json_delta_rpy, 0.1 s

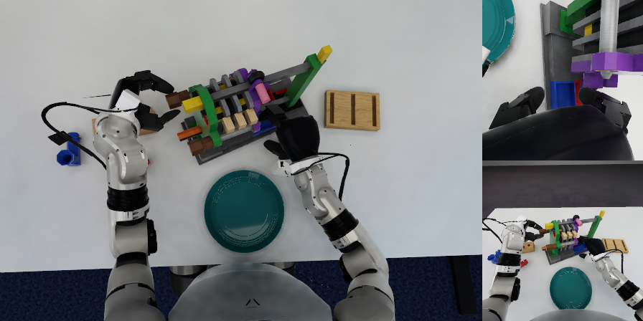R 350 -51 55, 36 58 -73, 77 26 58, 46, tips -14 53 126, -16 109 124, -48 41 56. L 391 140 134, 19 -82 -54, 96 27 -8, 39, tips 10 52 125, 11 100 132, 47 35 55. Camera 155 15 692, 20 -1 -98, -3 -100 1

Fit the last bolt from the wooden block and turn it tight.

{"right": {"grip": 0.54}, "left": {"rotation": {"roll": -0.1, "pitch": 0.0, "yaw": -0.2}, "grip": 0.52, "thumb": {"thumb_x": 0.3, "thumb_y": -0.9, "thumb_z": 0.1}, "index": {"index_x": 0.3, "index_y": 1.1, "index_z": 0.2}}}
